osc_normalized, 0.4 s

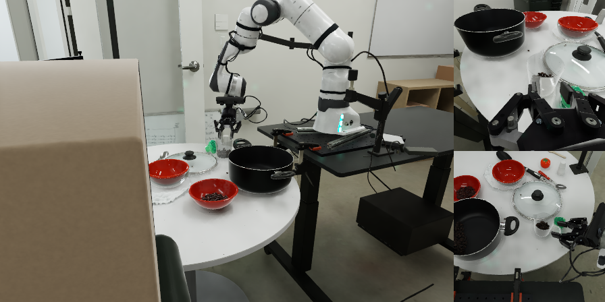R 380 -261 80, 44 75 -50, 86 -52 -1, 47. Camera 932 1039 552, -37 -86 -36, -92 39 0

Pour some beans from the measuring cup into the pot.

[0.000, -0.002, 0.000, 0.000, -0.006, 0.001, -0.05]
